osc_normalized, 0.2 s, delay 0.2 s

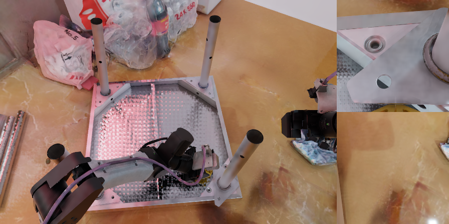R 276 -359 304, 45 0 -89, -1 -100 -1, 94. L 239 -137 78, -4 -82 -57, -100 3 2, 0. Camera -17 -5 831, 54 0 -84, 0 -100 0

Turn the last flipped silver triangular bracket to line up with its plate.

[0.000, 0.000, 0.000, 0.000, 0.000, 0.000, -1.00, 0.024, -0.070, -0.003, 0.000, 0.000, 0.000, 1.00]
